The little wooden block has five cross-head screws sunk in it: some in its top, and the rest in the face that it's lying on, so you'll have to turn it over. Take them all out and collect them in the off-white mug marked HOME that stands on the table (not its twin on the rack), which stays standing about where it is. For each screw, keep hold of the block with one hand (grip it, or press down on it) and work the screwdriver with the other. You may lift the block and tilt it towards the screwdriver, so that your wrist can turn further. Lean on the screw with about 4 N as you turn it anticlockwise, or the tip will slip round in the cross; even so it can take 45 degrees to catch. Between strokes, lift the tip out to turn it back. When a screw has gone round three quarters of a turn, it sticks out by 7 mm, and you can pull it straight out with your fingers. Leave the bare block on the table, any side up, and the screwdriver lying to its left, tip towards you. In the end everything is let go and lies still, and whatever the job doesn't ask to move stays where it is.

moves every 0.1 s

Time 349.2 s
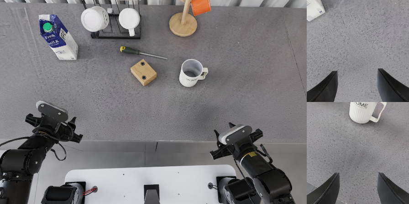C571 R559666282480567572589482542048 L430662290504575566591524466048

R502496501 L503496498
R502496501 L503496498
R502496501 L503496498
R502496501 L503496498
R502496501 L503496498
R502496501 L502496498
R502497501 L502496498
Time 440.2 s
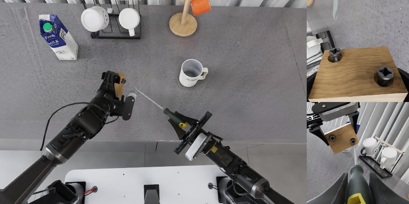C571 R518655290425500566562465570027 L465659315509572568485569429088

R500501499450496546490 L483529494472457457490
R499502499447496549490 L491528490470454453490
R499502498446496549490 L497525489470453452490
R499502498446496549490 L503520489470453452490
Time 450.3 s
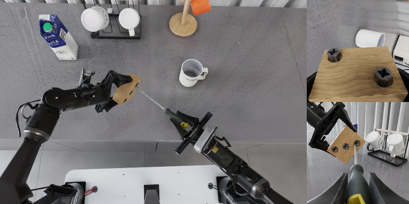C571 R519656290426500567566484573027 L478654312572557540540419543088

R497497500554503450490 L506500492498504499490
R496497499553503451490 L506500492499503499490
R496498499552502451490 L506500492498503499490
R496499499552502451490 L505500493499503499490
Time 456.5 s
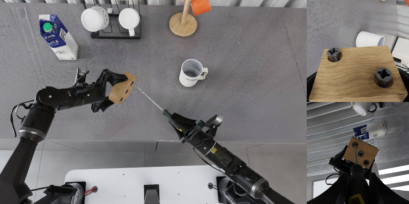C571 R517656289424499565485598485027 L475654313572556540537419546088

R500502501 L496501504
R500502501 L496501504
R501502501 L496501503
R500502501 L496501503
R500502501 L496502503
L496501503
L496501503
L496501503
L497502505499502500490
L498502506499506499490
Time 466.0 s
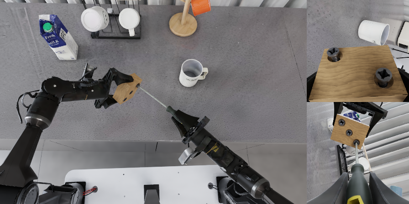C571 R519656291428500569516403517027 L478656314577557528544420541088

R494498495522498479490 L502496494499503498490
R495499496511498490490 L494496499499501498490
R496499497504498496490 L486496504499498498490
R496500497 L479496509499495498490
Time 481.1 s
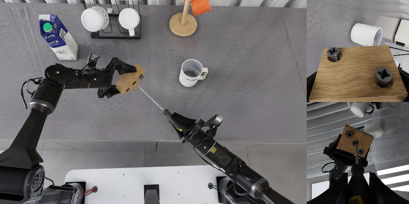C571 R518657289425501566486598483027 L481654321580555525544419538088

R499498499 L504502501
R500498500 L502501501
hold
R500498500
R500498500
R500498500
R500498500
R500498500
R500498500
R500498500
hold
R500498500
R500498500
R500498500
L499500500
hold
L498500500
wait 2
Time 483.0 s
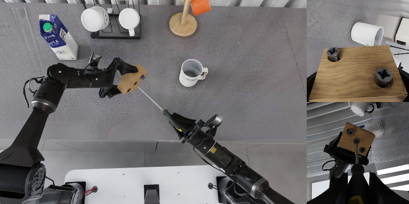C571 R517657289424500565486598483027 L482654321580555524544419538088

hold
hold
L498499500
L498499499
L498498499
L499498499
L499498498
L499498498
L499498498
L499498498
L499498498
L499498499
L499498498
L500499498
L500499498
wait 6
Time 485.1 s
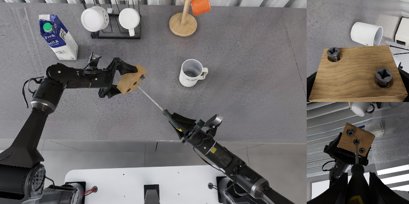C571 R517657289424500565486598484027 L482654321580555524544419538088

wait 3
L501500498
L503499496
L506499495501501500490
L508500495501502500490
L516500491501505500490
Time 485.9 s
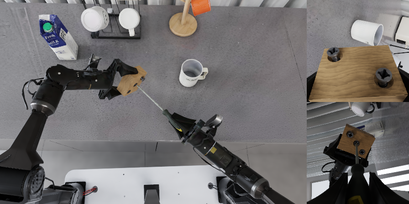C571 R517657289424500565486598484027 L482654320580555523544419538088

L524501486501508500490
L520500489501506500490
L514500492501505500490
R500500500509500492490 L512500492500505500490
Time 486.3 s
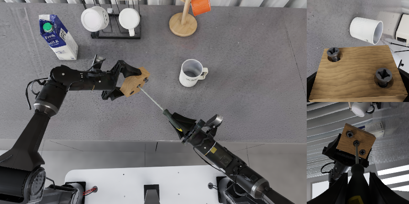C571 R518657289425500566487598484027 L485654319581555523545419536088

R500501500518500483490 L512500491500505500490
R500501501534501469490 L512500491500505500490
R500501500545501459490 L512500491500505500490
R500501500552501452490 L512500491500505500490
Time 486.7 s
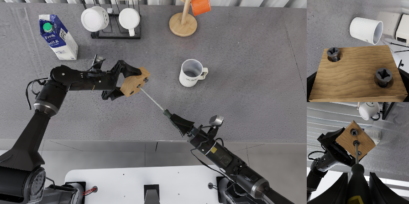C571 R518657290425502566519596520027 L485654319580555523545418536088

R500500501554501451490 L511500491500505500490
R499499501554501450490 L510500491500505500490
R498499500555501450490 L509501491499505500490
R498499500555501449490 L508501491499505500490
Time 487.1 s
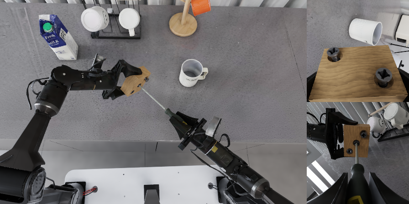C571 R519658290426503567561545565027 L485654319580555524545418535088

R498498500555501450490 L508501490499505500490
R497498500554500450490 L509501490498505499490
R497497499554500450490 L509500490498505499490
R497497499554500450490 L509500490498505499490
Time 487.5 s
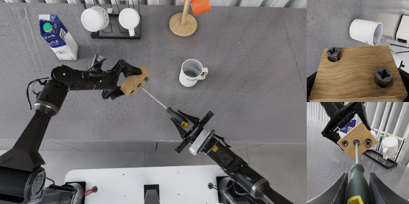C571 R520657291428503569564465568027 L485654320580555524546418535088

R496497498554500450490 L508500490498505499490
R495497498553500450490 L509500490498505499490
R495497498553500449490 L509500490498505499490
R495497498545500457490 L509499490498505499490
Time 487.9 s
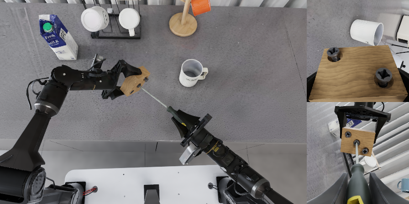C571 R520657291428501570526407528027 L485654320579556524546419535088

R495498498537500465490 L509499490498505498490
R495499498521499480490 L500499496498502498490
R495500498509498491490 L491499503498499498490
R495500498502498498490 L482499508498496498490
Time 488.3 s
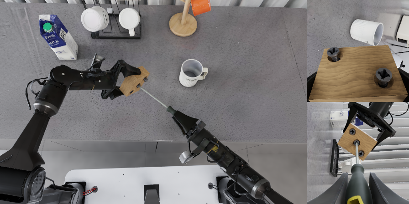C571 R519656291428500569502400502027 L484654319580555523546419536088

R496501499 L475499514499493499490
R498502499494499505490 L478500514500493499490
R499502500488499511490 L484500513500494500490
R499503501474499523490 L490500509501496500490
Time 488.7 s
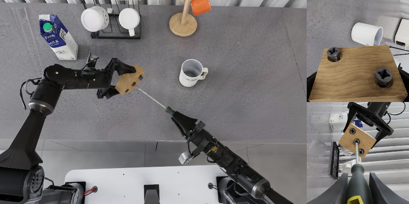C571 R519656290427500568506400507027 L480654321580555525544419538088

R500503501463498534490 L492500508501497500490
R500504502453498543490 L493500508501497500490
R500505502447498548490 L494500507
R499506501445498550490 L494500507
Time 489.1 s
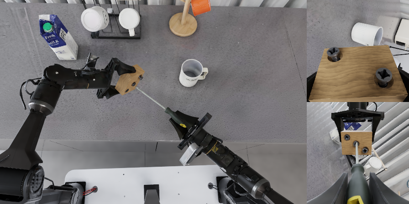C571 R518655290426500567545426550027 L480654321580555525544419538088

R500507501444498550490 L495500507
R500507502443498550490 L495500507
R500508502443497551490 L495500507
R499508501443497550490 L495500507
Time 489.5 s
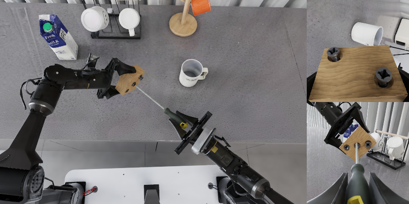C571 R518656290425500566566497575027 L480654321580555525544419538088

R498508500443497550490 L495500507501498500490
R499507499444497550490 L496500507
R499507499444497549490 L496500507
R499507499444497549490 L496500507
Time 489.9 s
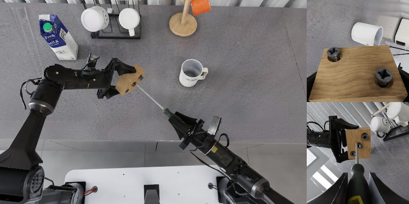C571 R518656290425500566546571553027 L480654321580555525544419538088

R498506499444497549490 L496500507
R498506499447497546490 L497500507
R498505499450497544490 L497500506
R499505499461498533490 L497500505
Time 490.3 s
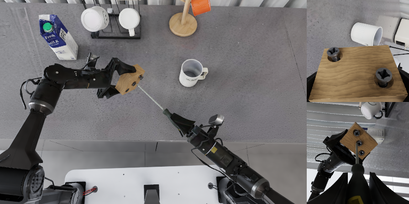C571 R518656289424499565502600503027 L480653321580555525544419538088

R499505499472499524490 L497501505
R500505500484499513490 L497501505
R501505501491500506490 L497501505
R500505500495500502490 L497501505
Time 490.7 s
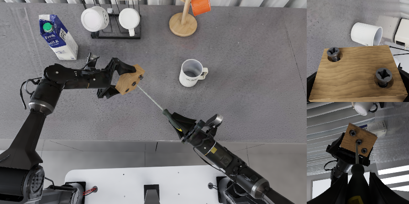C571 R517656289424499565486598486027 L480653321580555525544419538088

R500505500 L497501505
R500505500 L498501504
R501505501 L499500503
R501505501 L499500502
R500505501 L499500502
R500505500 L499500502
R500505500
R500505500
R500505500
R501505501
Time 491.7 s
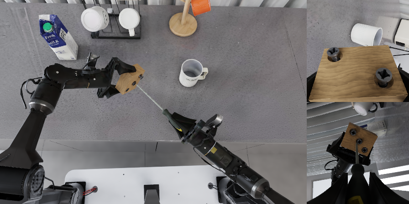C571 R517656289424498565486598485027 L480653321580555525544418538088

R501505501
R501505501
R500505500 L500497500
R500505500 L501494500502501500490
R500505500 L502493499
R500505500 L502494498
R500505500 L502496498
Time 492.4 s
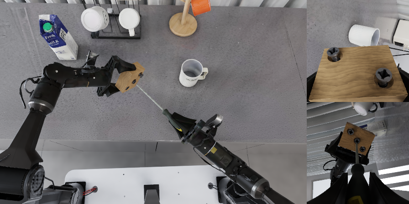C571 R517656289424499565486598485027 L480652322580554527544418536088

R501505501 L501497498
R501505501 L500498497
R501505501 L500499497
R500505500 L500500497
R500505500 L500500497
R500505500 L500500497
R500505500 L501500497
R500505500 L501500497
R501505501 L500500498
R501505501 L500500498
R501505501 L500499498
R500505500 L500500498
R500505500 L500500497
R500505500 L500500497
R500505500 L499500496
R501505501 L499500496
R501505501 L499500496
R500505500 L500500495
R500505500 L500500495
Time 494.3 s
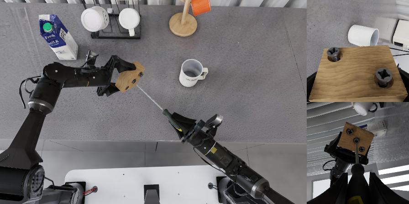C571 R517656289424499565485598485027 L480652322580554527544418536088

R500505500 L500500496
R501505501 L500499497
R501505501 L500499497
R500505501 L500499497
R500505500 L500499497
R500505500 L500499497
R500505500 L499500498
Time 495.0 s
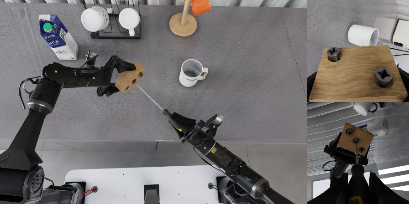C571 R517656289424499565485598485027 L480651322580554527543417536088

R500505500
R501505501
R501505501
R500505500
R500505500
R500505500
R501505501
R501505501
R501505501
R500505500
R500505500
R500505500
R500505500
R500505501
R501505501
R501505501
R500505500
R500505500
R500505500
R501505501
R500505500
R500505500 L502501498
R500505500 L504501496500501500490
R501505501 L506501495500502500490
R501505501 L509500495
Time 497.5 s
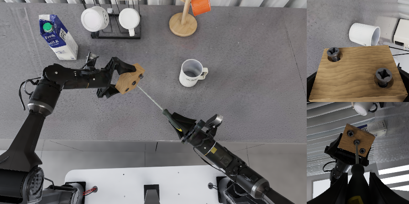C571 R517656289424499565485598485027 L481652321580554526544418537088

R500505500 L517500490501505500490
R500505500 L524500485501508500490
R500505500 L520500489501506500490
R500505501 L515500491500505499490
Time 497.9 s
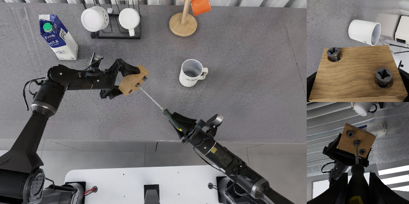C571 R517656289424499566485598485027 L484652320580555525545418535088

R500505500507500492490 L513499490499505499490
R500505500516501484490 L513499490499505499490
R500505500531501469490 L513499490499505499490
R500505501542502459490 L513499490499505499490
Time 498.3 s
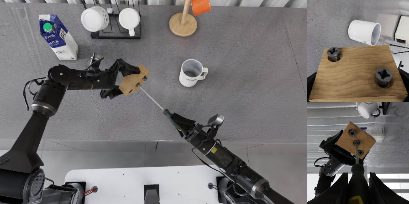C571 R518656289425500566505600507027 L484652320580555525546418534088

R500505501549502453490 L512499490499505499490
R500504501551502451490 L512499490499505499490
R500504501552502450490 L512499490499505499490
R500503501552502450490 L512499490499505499490
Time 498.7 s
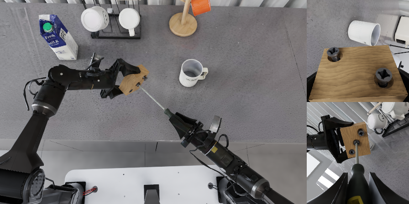C571 R519657290426501567551565556027 L484652320580555526545418534088

R499502501552501450490 L511499490499505499490
R499502501552501450490 L511499490499505499490
R498501500552501450490 L511499490499505499490
R498501500552501450490 L511499490499505498490
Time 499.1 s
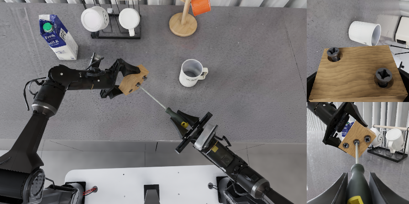C571 R519657291427502568568490573027 L484652320579555526546418534088

R497500499552501450490 L512499489498505498490
R497500499552501450490 L512498489498505498490
R496500499543500458490 L512498490498505498490
R496501499535500466490 L512498490498505498490
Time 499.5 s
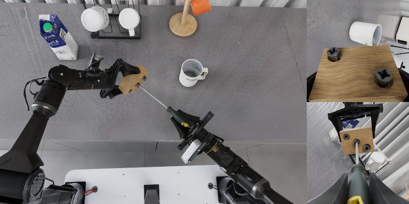C571 R520656291428501569545424547027 L483653320579556526547418534088

R496501499520499480490 L503497496498502497490
R496502498509498490490 L494497502498499497490
R496502499501498497490 L486497507498497497490
R497503499 L478497513499494498490
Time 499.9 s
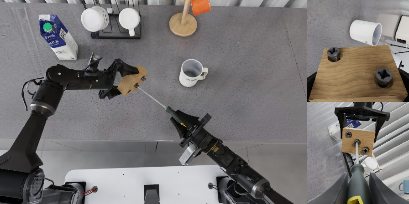C571 R519656290427501568533413536027 L482652320580555525545418536088

R498504500493499505490 L482497514500493498490
R499505501488500510490 L488497513501494498490
R500505501475499522490 L496496511501496498490
R500506501464499532490 L500495511501497498490
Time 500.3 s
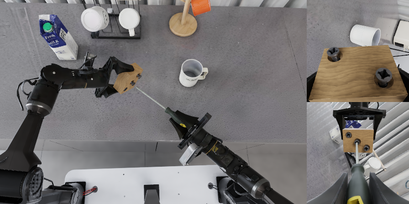C571 R518655290426501567542422547027 L479652321579554527543418537088

R500506501453498541490 L503494513502496498490
R500507501448498546490 L505494514502496497490
R500508501445498549490 L507495514501496497490
R499508500445497549490 L506496516501496497490
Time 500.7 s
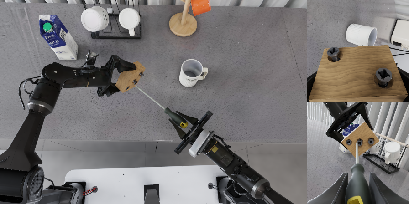C571 R518655290425501567565482574027 L481650322580553527542417536088

R499508500444497549490 L505496516501496497490
R499508500444497549490 L504496515501496497490
R499507499445497548490 L503496514501496498490
R498507499446497548490 L502496513502496498490
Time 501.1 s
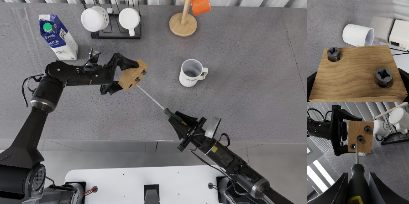C571 R518655290425500566553558561027 L483649323581552527541416536088

R498507499446497548490 L501497512502496498490
R498507498446497548490 L501497512502496498490
R499506499448497545490 L501497512501496498490
R499505499451498542490 L500498512501497499490
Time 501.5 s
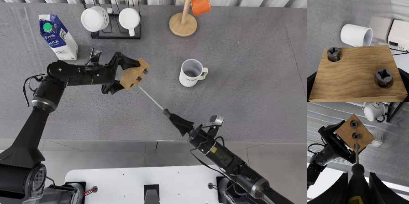C571 R517656289424499565511598514027 L484649324582551528540416536088

R500505499463498532490 L500498512501497499490
R500505500473499523490 L499498511501496499490
R500505500484499513490 L499498510501496499490
R500504500492500506490 L498498510501496499490
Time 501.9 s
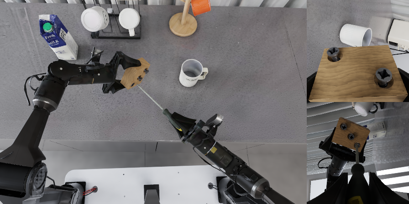C571 R517656289424499565487598487027 L485649324582551527540416536088

R500504500496500502490 L498498510502496499490
R500505500 L497498510502496499490
R500505500 L497498510502496499490
R500505500 L497498510501497499490
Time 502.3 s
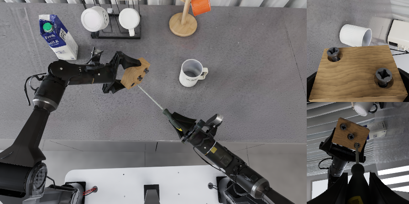C571 R517656289424499565486598486027 L485649324582551528540416536088

R500504500 L497498510501497499490
R500505500 L497498510502497499490
R500505500 L497498509502497499490
R500505500 L497498509501497499490
R500505500 L497499509501497499490
R500505500 L497498509501497499490
R500504500 L497498509501497499490
R500504500 L499499512502497499490
R500504499 L501499513502497499490
R500504499 L502498514502498499490
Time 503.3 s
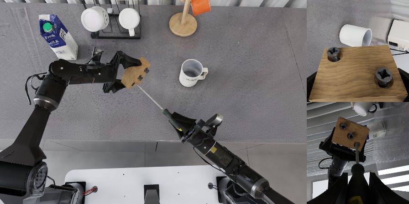C571 R517656289424499565486598485027 L485649325582551527540416536088

R500503500 L503498514502498499490
R500503500 L501497513502497499490
R500503500 L499497511502497499490
R500503500 L498497510502497499490
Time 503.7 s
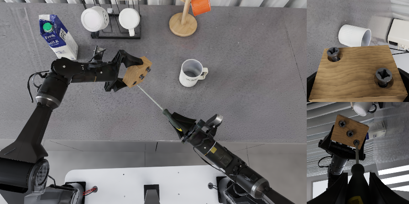C571 R517656289424499565486598485027 L486649326582550527540416535088

R501503500 L498497510502497499490
R501503500 L498497510502497499490
R500503500 L498497510502497499490
R500503499 L498497510502497499490
R500503499 L497498509502497499490
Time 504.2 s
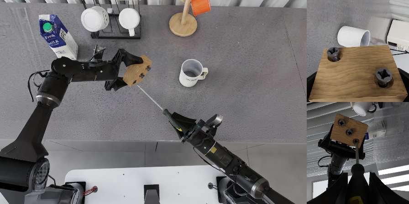C571 R517656289424499565485598484027 L487649327582550528540415535088

R500503499 L497498506
R500503499 L498499504
R500503499 L498499503
R500503500 L497500503
R500502500 L498499502
R500502500 L497499502
R500502500 L497499502
R500502500 L497499502
R500502500 L498499502
R500502499 L498499502
R500502499 L498500502
R500502499 L498500502
R500503500 L498500502
R500502500 L498500502
R500502500 L499500501
R501502500 L498501498499499500490
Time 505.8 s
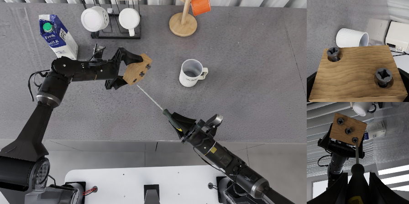C571 R517656289424499565485598484027 L487649328582549529539415535088

R500502500 L497503495
R500502500 L497504494
R500502499 L497503493498499501490
R500502500 L497499495
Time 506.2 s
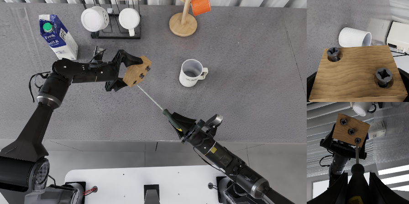C571 R517656289424499565485598484027 L486650327582550529539415537088

R500502500 L498497496
R500502500 L498498497
R500502500 L498499497
R500502499 L498499497
R500502500 L498499497
R500502500 L498499497
R500502500 L498499497
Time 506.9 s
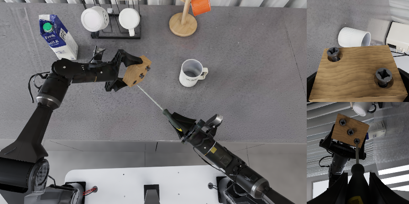C571 R517656289424499565485598484027 L486650327582550529538415537088

R500502499 L498499497
R500502499 L499500498
R500502499
R500502500
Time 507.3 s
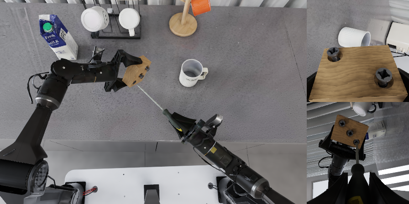C571 R517656289424499565485598484027 L486650326581550529539416537088

R500502500
R500502500
R500502499
R500502499
R500503500
R500502500
R500502500
R500502499 L503500498500501500490
R500502499 L506501496500502500490
R500502499 L508501494500503500490
R500502499 L510501493500504500490
R500502500 L519500487500506500490
R500502500 L526500482500509500490
R500502500 L521500485500507500490
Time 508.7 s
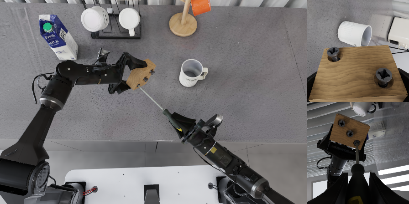C571 R518656289425499566485598484027 L490650324582551526541416535088

L514500490500505499490
R500501500509500491490 L512499490500505499490
R500502500518500483490 L512499490499505499490
R500502500534501469490 L511499491499504499490
